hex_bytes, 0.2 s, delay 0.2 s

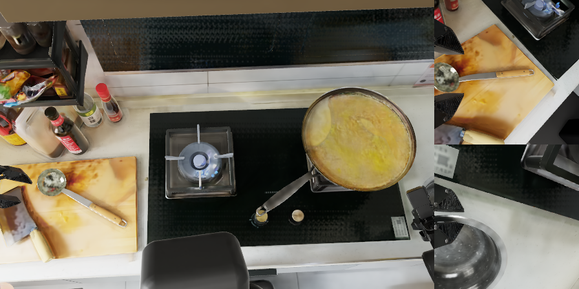R 616 1168 272, 28 81 51, 85 -46 25, 13. L -486 991 278, 48 87 8, -52 36 -77, 54. Camera 1211, 1 93 38, 100 -1 0

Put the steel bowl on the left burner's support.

85782C75A800800800FFF8008008008008008007F1
